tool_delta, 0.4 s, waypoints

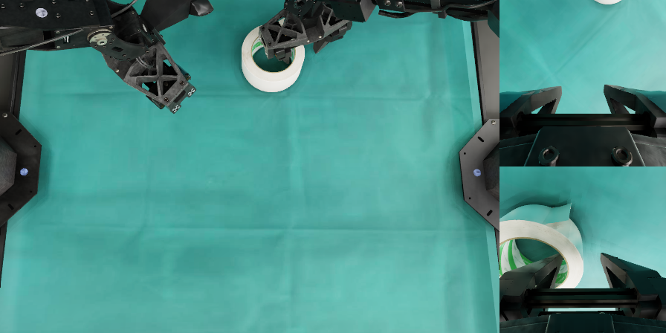R 106 746 367, 3 100 -2, 93 -2 36, 52. L -122 633 259, 17 98 6, 71 -8 -70, 51. Camera 773, 2 98 20, 100 -2 0

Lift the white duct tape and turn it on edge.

R481508424509513489501 L536504508501498494501
